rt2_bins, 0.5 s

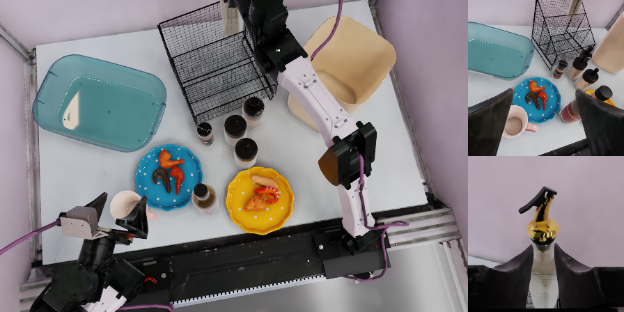R 626 -74 385, 97 22 11, 22 -98 1, 27. L 171 230 306, 94 -32 -13, -29 -94 19, 86. Camera 25 17 1046, 26 -4 -97, -17 -99 -1

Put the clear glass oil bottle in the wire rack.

0 129 129 58 127 132 128 255 128 128 128 128 128 128 0
